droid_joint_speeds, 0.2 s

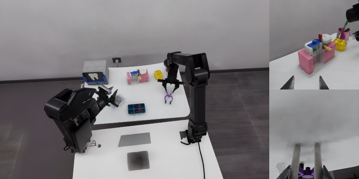R joints 8 132 88 -71 -5 24, 304 -249 43, -46 6 -89, -29 -95 9, 38. L joints -29 104 8 89 9 3, 293 106 167, 77 -62 -15, -63 -77 -1, 28. Camera -115 12 931, 46 -3 -89, -10 -100 -2

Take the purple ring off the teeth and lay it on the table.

[-0.01, 0.01, 0.00, 0.01, -0.02, -0.02, 0.57, 0.00, 0.00, 0.00, 0.00, 0.00, 0.00, 0.67]
